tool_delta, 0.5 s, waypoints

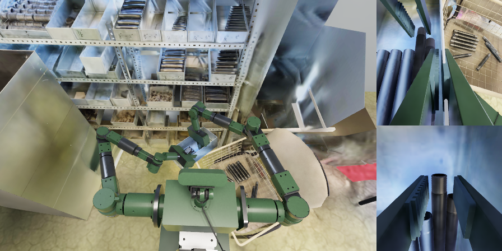R 80 1209 598, 21 92 -32, 61 -38 -70, 25. L 30 1160 524, 64 70 33, 62 -21 -76, 3. Camera 1463, 0 84 54, 100 1 0

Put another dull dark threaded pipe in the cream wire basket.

R500499513500500500475 L500500500500500500497
